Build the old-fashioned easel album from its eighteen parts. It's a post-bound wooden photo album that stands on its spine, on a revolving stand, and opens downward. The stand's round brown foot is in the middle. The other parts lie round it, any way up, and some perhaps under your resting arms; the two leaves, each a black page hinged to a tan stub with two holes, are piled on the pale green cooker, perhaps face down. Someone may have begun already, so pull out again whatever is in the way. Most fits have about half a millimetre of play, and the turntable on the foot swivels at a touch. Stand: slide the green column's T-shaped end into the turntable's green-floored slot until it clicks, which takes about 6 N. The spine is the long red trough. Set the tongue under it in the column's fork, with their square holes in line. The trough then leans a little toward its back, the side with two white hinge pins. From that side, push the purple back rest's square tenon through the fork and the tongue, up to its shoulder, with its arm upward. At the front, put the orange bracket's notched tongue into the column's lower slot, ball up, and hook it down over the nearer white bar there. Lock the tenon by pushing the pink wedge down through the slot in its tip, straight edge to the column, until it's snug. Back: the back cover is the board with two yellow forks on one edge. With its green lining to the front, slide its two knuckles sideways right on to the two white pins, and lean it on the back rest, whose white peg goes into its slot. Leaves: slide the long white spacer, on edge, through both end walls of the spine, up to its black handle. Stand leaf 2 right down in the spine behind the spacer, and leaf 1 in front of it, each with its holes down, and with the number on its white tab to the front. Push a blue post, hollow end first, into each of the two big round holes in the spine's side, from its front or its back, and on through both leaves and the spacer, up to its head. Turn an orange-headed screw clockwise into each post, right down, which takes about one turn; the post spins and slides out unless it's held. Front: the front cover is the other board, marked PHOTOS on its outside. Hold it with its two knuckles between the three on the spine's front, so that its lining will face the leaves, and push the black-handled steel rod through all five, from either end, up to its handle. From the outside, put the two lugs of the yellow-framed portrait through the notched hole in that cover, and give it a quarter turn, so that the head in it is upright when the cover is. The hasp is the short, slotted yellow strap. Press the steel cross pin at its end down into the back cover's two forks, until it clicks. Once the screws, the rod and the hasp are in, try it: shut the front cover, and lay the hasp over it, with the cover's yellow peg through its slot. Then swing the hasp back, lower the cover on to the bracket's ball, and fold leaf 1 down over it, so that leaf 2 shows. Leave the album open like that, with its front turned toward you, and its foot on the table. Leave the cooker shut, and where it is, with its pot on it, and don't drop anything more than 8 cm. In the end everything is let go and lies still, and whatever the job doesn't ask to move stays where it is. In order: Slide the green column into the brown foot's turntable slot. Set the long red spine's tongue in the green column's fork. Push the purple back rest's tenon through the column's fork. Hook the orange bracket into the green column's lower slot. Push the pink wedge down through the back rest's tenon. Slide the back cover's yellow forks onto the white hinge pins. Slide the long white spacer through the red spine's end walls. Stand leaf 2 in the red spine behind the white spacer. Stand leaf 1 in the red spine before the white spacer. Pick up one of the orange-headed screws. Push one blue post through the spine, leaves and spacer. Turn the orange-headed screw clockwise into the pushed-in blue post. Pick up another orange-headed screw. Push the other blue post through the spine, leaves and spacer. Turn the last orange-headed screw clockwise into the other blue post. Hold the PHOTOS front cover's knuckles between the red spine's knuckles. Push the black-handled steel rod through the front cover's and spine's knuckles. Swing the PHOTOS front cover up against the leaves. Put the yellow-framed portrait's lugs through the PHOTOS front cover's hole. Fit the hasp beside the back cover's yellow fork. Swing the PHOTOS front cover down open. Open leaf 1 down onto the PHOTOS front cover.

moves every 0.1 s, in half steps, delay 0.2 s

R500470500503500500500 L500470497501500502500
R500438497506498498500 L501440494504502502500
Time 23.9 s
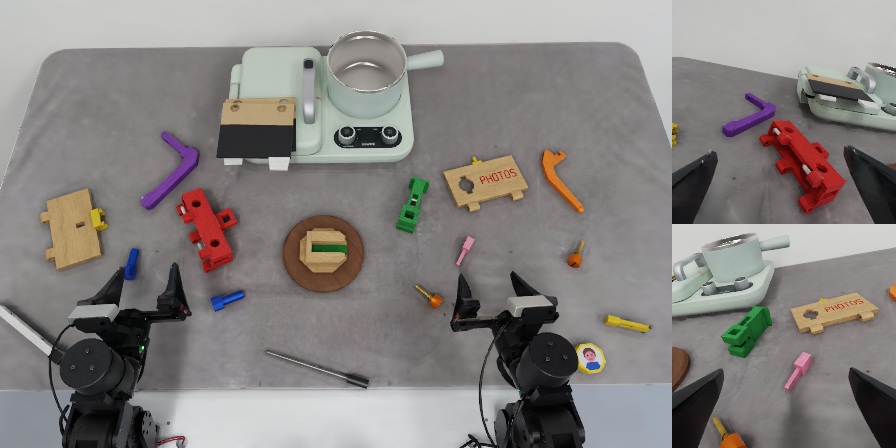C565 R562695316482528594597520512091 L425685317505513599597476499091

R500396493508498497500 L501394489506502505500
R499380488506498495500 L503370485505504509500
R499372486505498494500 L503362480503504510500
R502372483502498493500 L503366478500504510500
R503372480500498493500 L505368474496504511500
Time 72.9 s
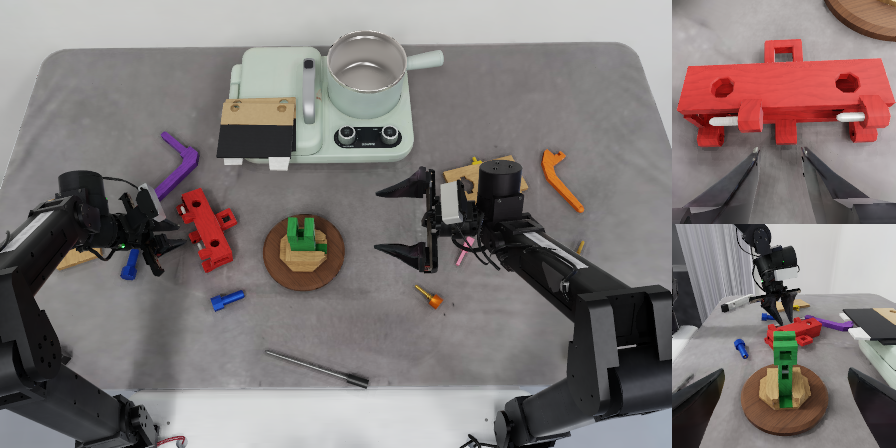C565 R516679332401516504505501600090 L430711341553579531548502412027

L516512498496500495500
L515512496
L515514496496500495500
L516514498
L516512498
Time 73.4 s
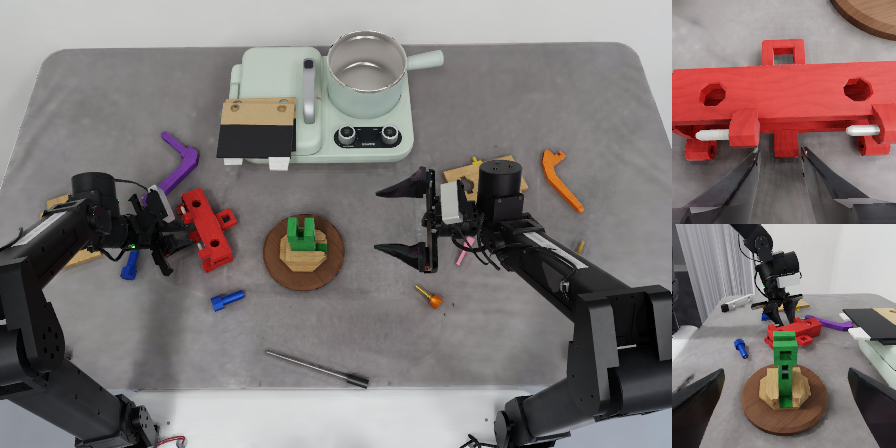C565 R516679332401516504505501600090 L432714342553579531548502412027

L512508496
L510506493
L507504492
L508502491495502496500
L508502491
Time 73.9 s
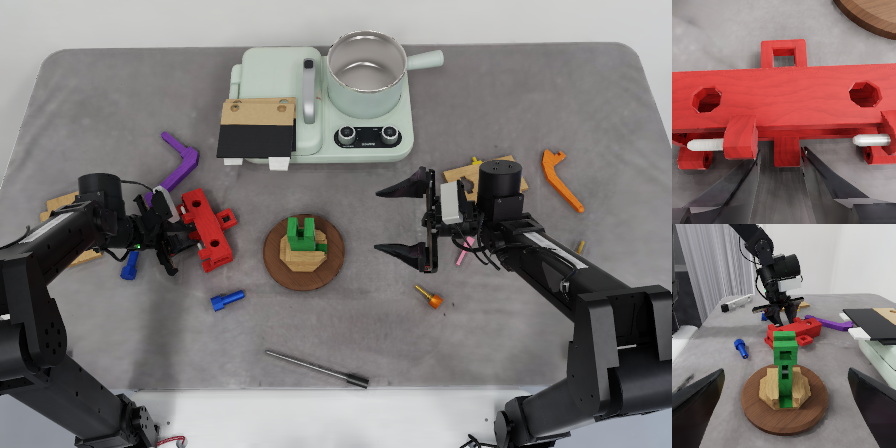C565 R516679332401516504505501600090 L433716343553579531548502412027

L507502492
L508502494
L508500494
L507500492
L507500492
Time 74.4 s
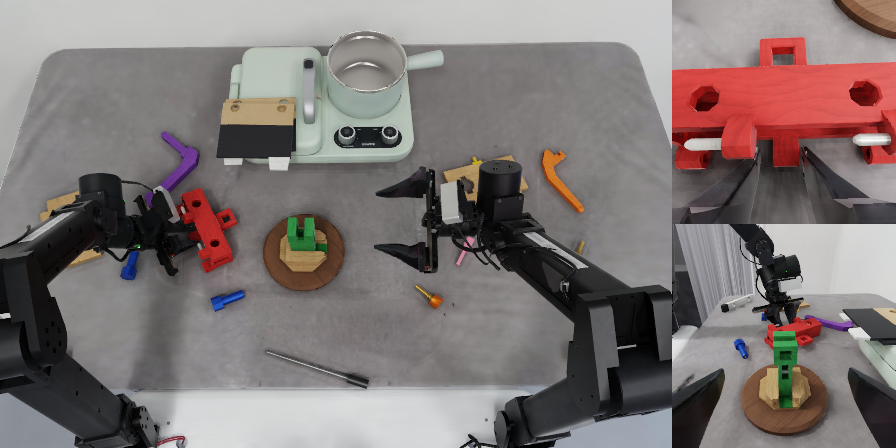C565 R516679332401516504505501600090 L433716343553579530548501412027

L507500492
L508500494
L508500494
L506500495
L506500495
L506500495
L506500495498500497473
L508500494498500497473
L505500496500500497483
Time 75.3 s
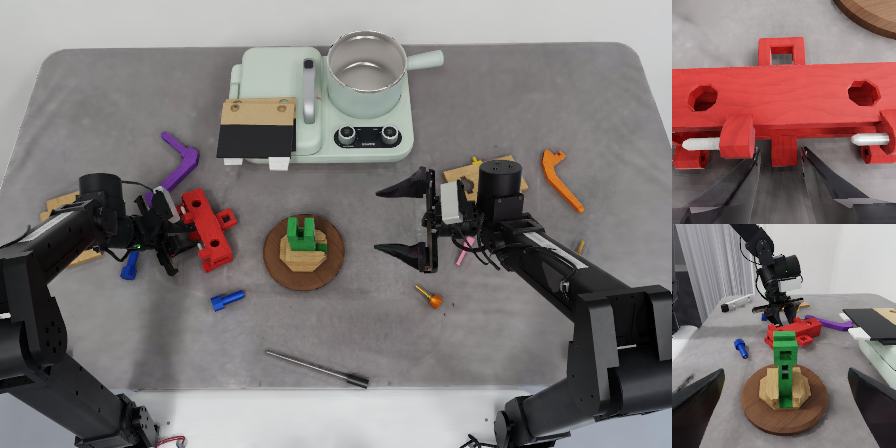C565 R516679332401516504505501600090 L433716343554579530548500412018

L505500496500502497483
L506500498499502498483
L505500496
L505500496
L505500496
L505500496
L505500496
L506500498
L506500498
L505500496
L505500496
L503500498
L505500496
L505500496
L505500496
L505474496
L505448496
L519424508486480485490
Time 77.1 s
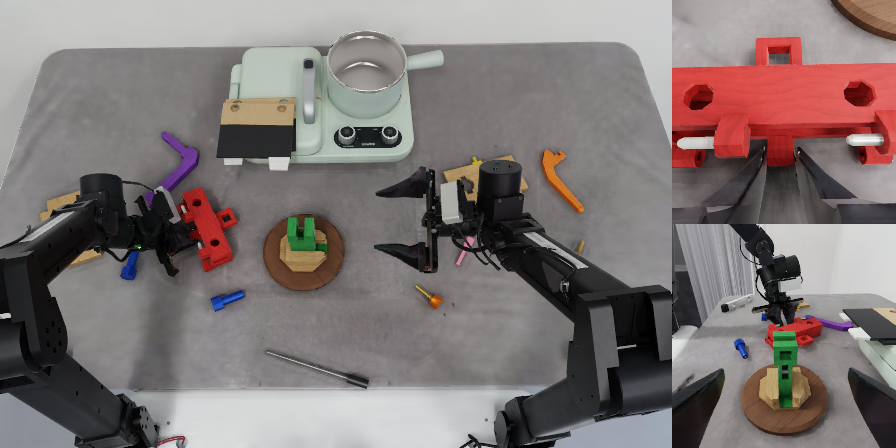C565 R516679332401516504505501600090 L433716342554579528548499412018

L536416518473462475490
L554422514459448466490
L560426512454442463490
L560432509450440461490
L560432509448440462490
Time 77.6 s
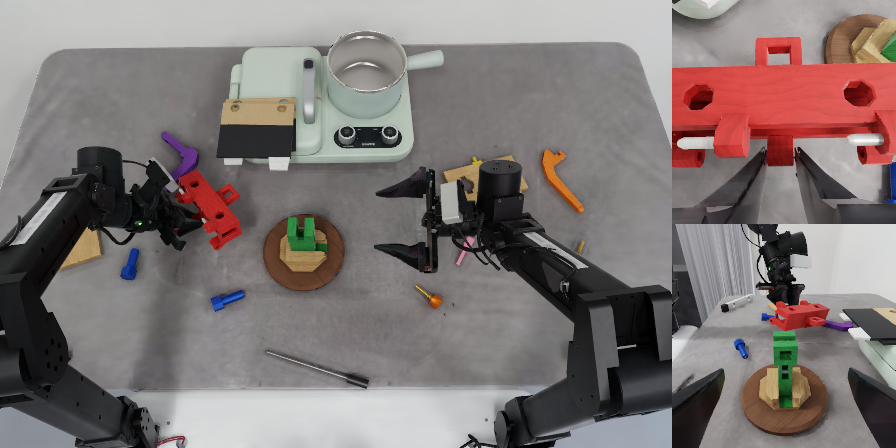C565 R516679332401516504505501600090 L442697346558577527570469436018

L560434506446440463490
L561436504445442464490
L561438501442444467490
L563440500442444467490
L562444495440446468490
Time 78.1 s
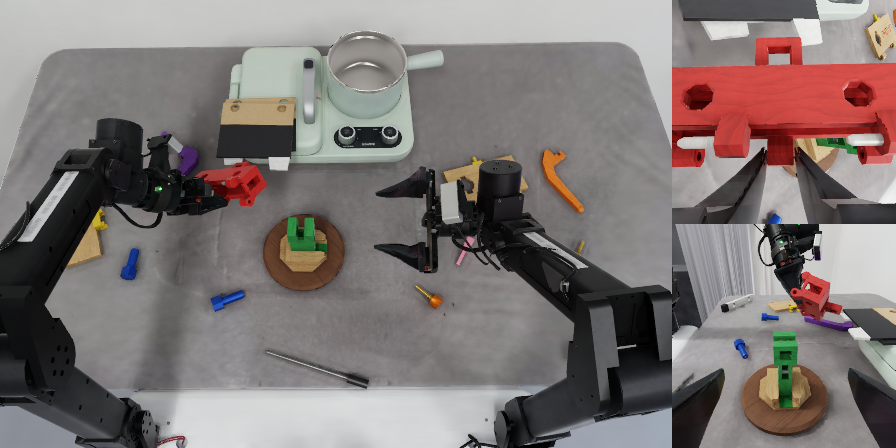C565 R516679332401516504505501600090 L454685347565572523576436486018

L559446495438448469490
L558444493437448470490
L558448491434450473490
L557452489433452476490
L557454486432452477490
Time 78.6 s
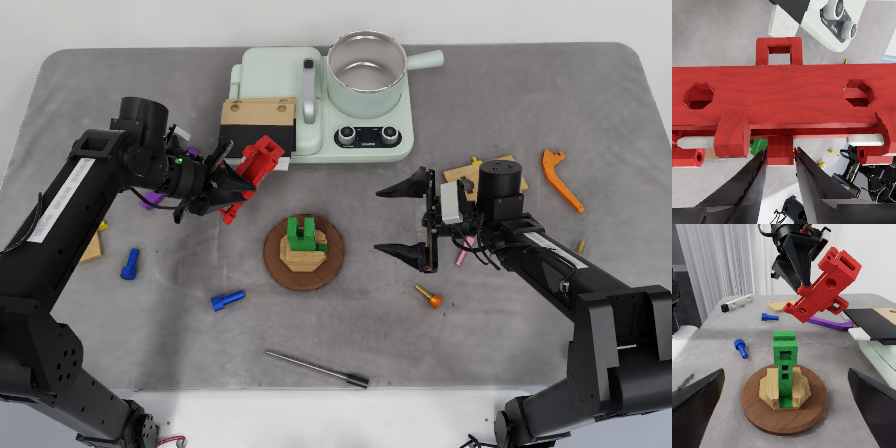C565 R516679332401516504505501600090 L467674345572568516554431548018

L555456483430454478490
L554456481429456479490
L551464481431458482490
L548470481435462484490
L538476484444468490490
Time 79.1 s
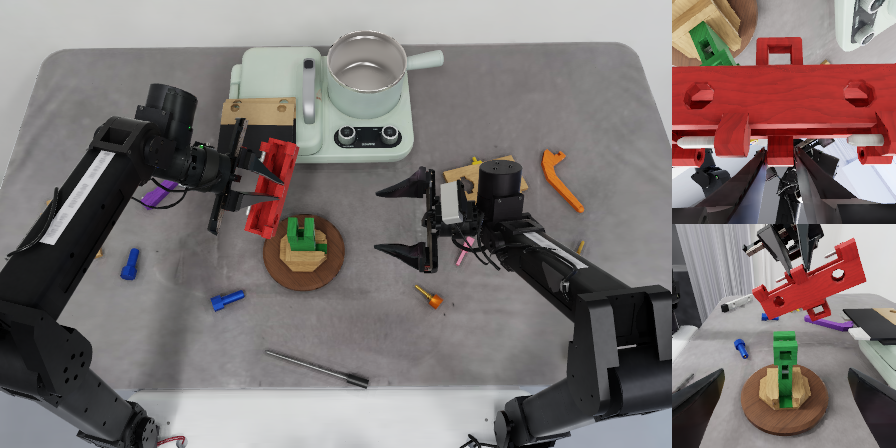C565 R516679332401516504505501600090 L480666340578563506521465591018

L533478487454474490490
L523488490464480492490
L518492491472484494490
L510496497485490497490
L506494501495496496490
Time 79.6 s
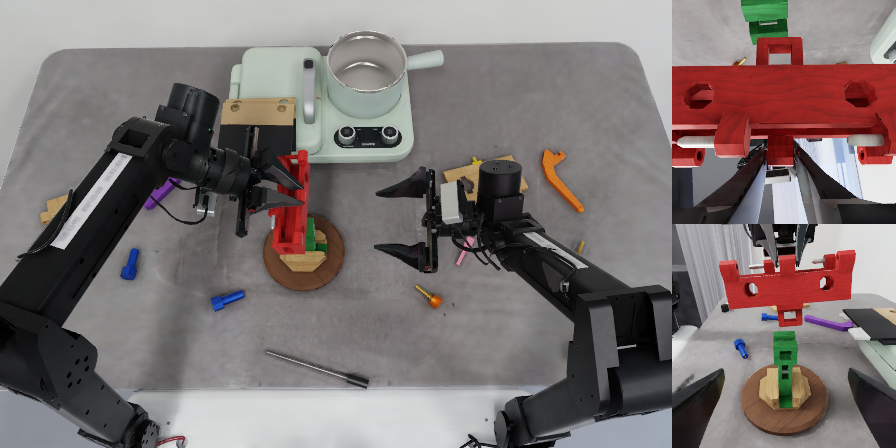C565 R516679332401516504505501600090 L487664336580560500501499600018

L501492502
L501494502
L501494502
L501494502
L501494502
L501492502
L501492502
L501494502
L501492502
L501492502
L501494502
L501500502
L501506502502502499490
L500508500
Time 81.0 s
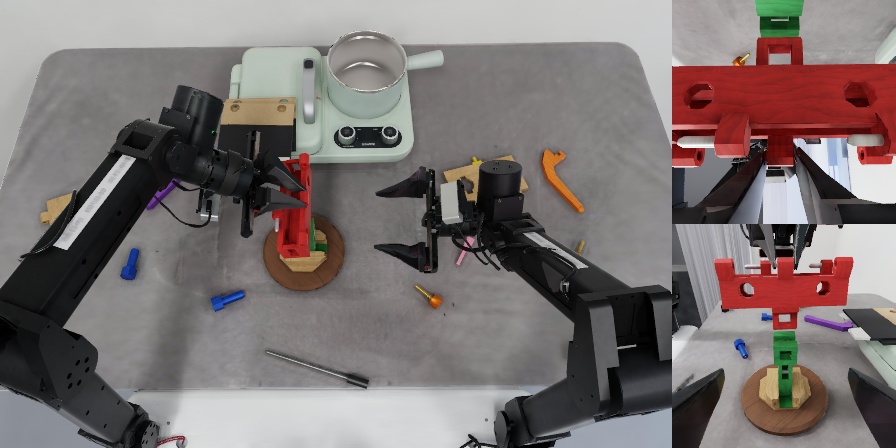C565 R516679332401516504505501600090 L487664336581559500499502600018

L500510500499502498490
L501512502
L501510502500502497490
L500504503
L501498504
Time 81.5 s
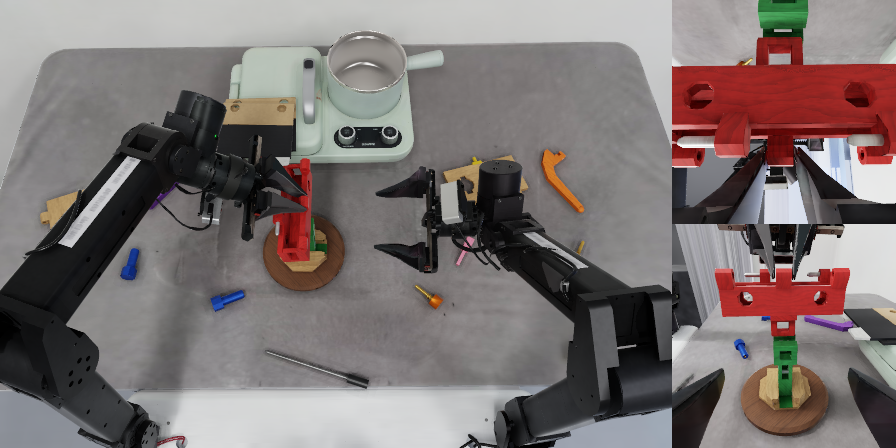C565 R516679332401516504505501600090 L487667335580560498501503600018

L501498504
L501496504
L500496503
L500496503
L500496503
L500496503
L501496502
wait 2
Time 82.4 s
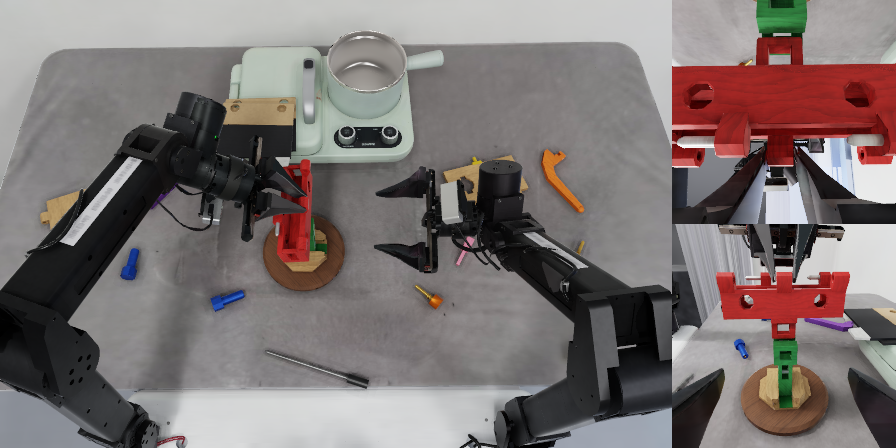C565 R516679332401516504505501600090 L487667336581559498501502600018

hold
L500504500500500500505
L500510500
L500510500
L500510503
L500512503
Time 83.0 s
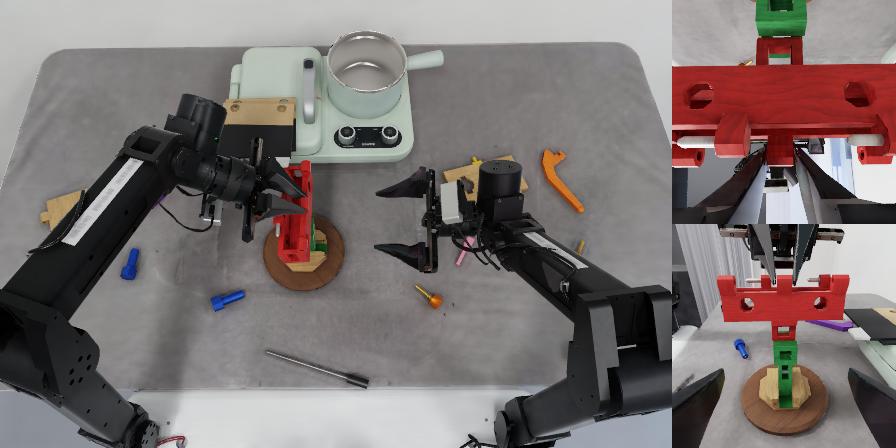C565 R516679332401516504505501600090 L487669336581559498501503600018

L498510501
L498506501
hold
hold
hold
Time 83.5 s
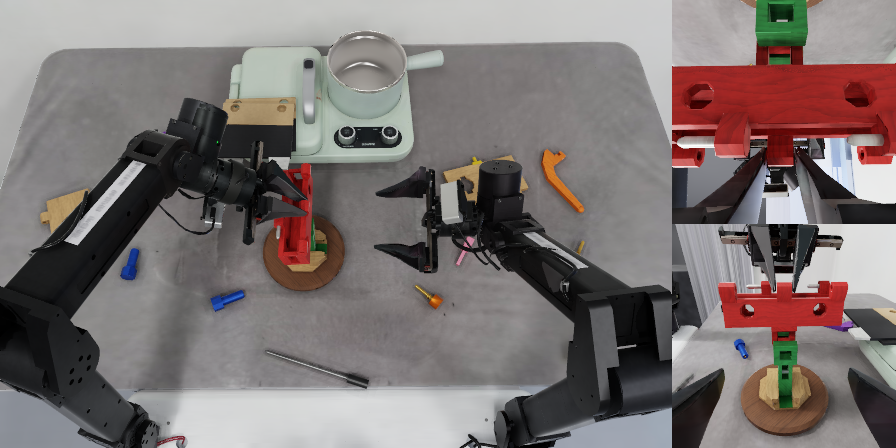C565 R516679332401516504505501600090 L487670336581559498501502600018

L500508500
L500516500
L500512500
L498510501
L498512501
L500512500
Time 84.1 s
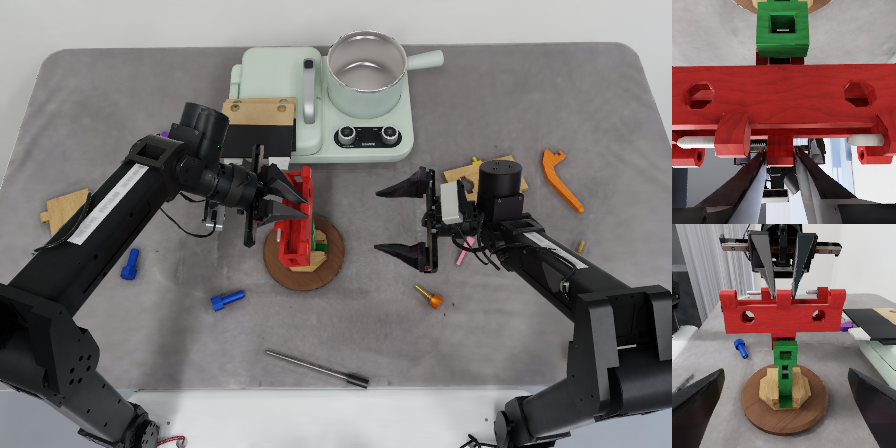C565 R516679332401516504505501600090 L487673335581559498501503600018

L501512502
L501514502
L501514502
L501508502
L498506501
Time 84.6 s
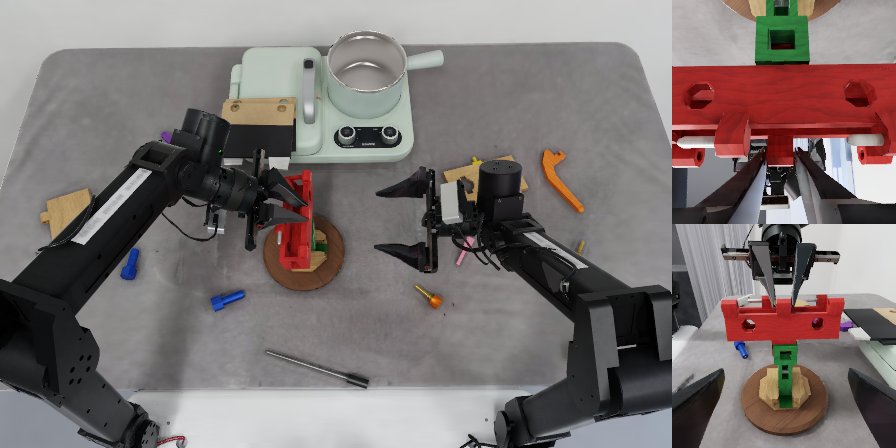C565 R516679332401516504505501600090 L487676335581558498501502600018

L498506501
L498506501
L500506500
L500506500
L500506500
L500506500
L500506500
L500506500
L500506500
L499504498
L497504500
L499500498498500501520
L500496500500500500520
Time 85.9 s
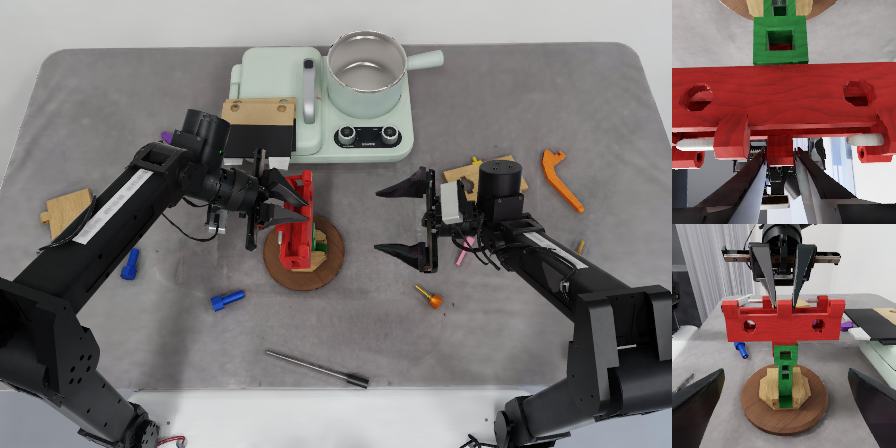C565 R516679332401516504505501600090 L488676336581558498501501600018

L500496500500500500512
L500494500
L500494500
L500494500
L500494500
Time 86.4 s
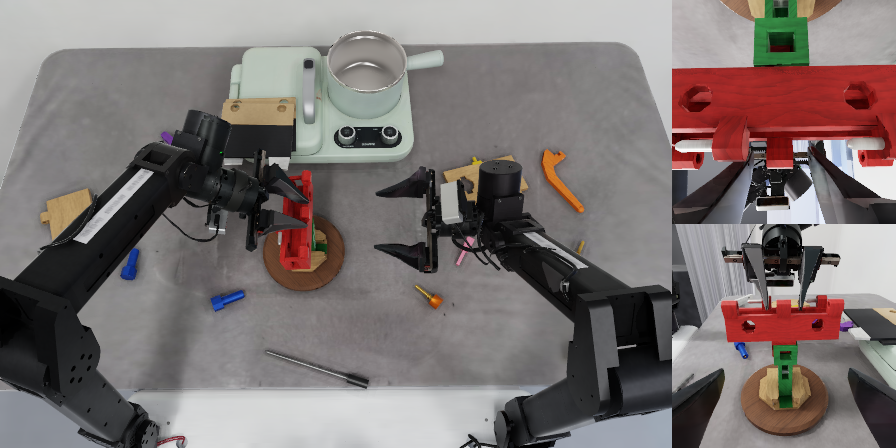C565 R516679332401516504505501600090 L488676335581558497501502600037

L500494500
L500494500
L498496501
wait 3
L477482500501500502505
L456466501501500502505
L428470515498494504500
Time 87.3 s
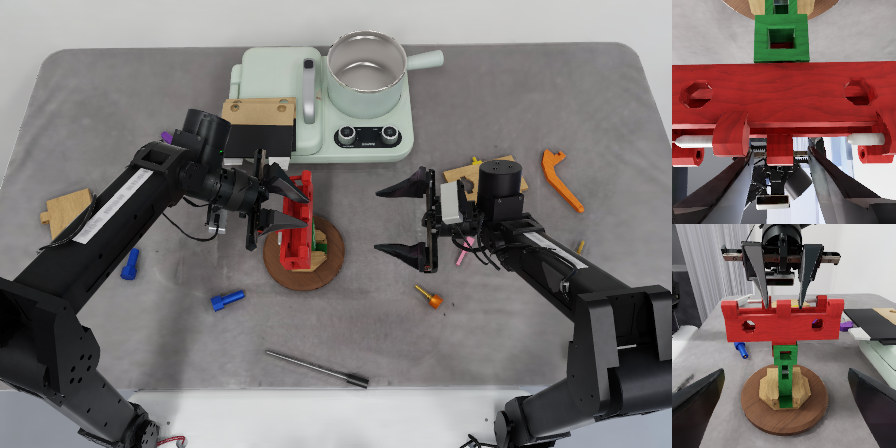C565 R516679332401516504505501600090 L487675336581559498501502600039

L415486525496488508500
L407528546494474515500
L406562562493466520500
L400578570491460525500
L396578568491456525500
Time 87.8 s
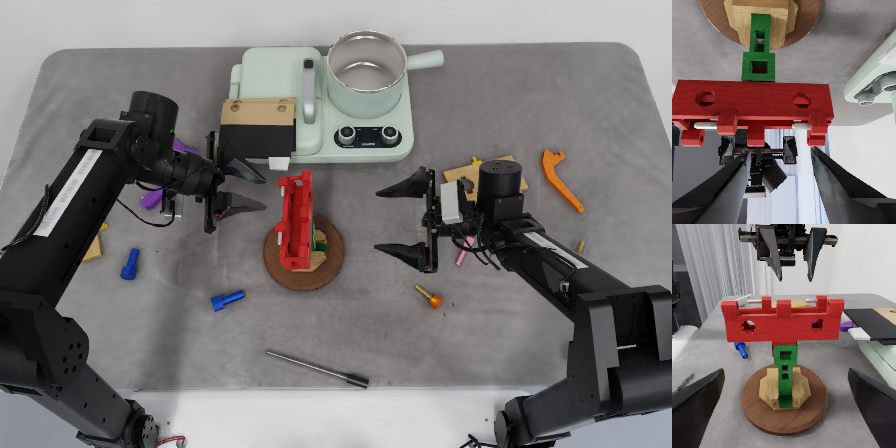C565 R516679332401516504505501600090 L467674344576565509485503599042

L390574560491456522500
L386572555491454522500
L381572546490454520500
L379570540490454520500
L380566531490456520500
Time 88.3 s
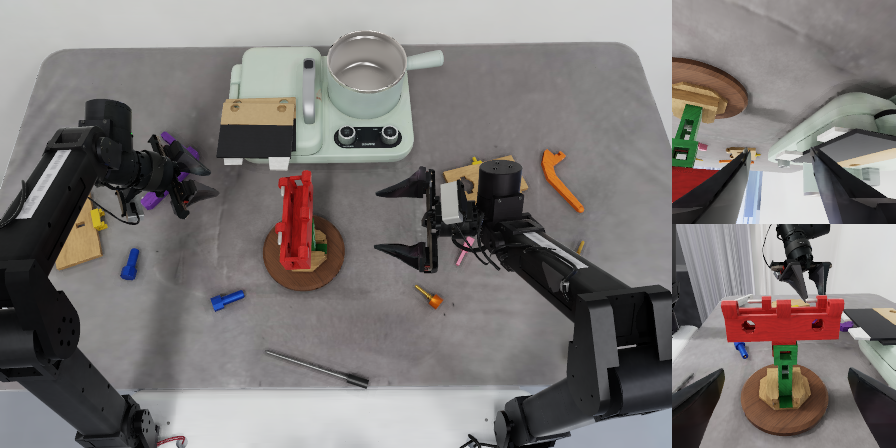C565 R516679332401516504505501600090 L440691358556578528451504587042

L384562523492458519500
L400552514494462515500
L415546507493468513500
L438534505495476509500
L453528501495482506500
